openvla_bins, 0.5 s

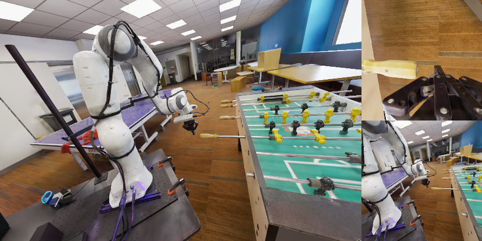R 98 94 871, 37 87 31, -86 20 47, 0. Camera 569, -20 -89 -41

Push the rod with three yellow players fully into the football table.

131 139 134 127 127 127 0
